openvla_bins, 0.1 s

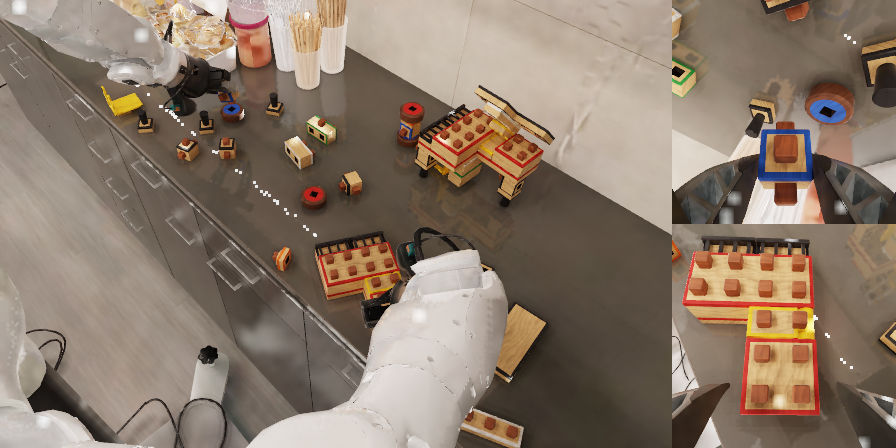R 98 125 833, -12 16 98, 97 -20 15, 74. L -230 -280 1134, 44 4 90, -89 -5 44, 31. Camera 807, 0 -63 -78

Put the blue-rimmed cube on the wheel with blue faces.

128 128 128 128 128 128 251 126 124 135 136 127 141 0
